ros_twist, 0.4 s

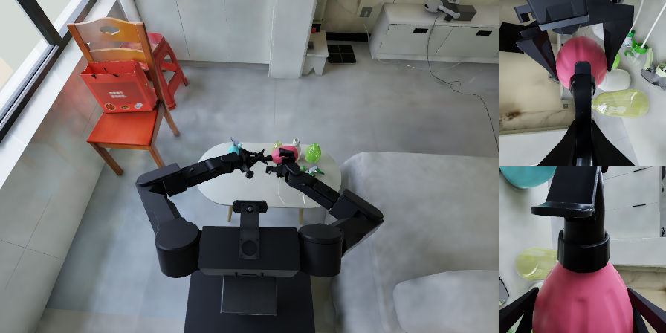R 497 -137 216, 88 31 -37, 41 -7 91, 80. L 481 -35 237, 39 -88 -26, -27 16 -95, 11. Camera -168 -9 1261, 50 1 -86, 1 -100 -1

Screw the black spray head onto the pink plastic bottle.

right_twist: {linear: {x: 0.001, y: -0.001, z: -0.001}, angular: {x: 0.00, y: 0.00, z: 0.00}}
right_gripper: {position: 0.062}
left_twist: {linear: {x: 0.001, y: -0.002, z: 0.018}, angular: {x: 0.32, y: -0.74, z: -0.21}}
left_gripper: {position: 0.000}
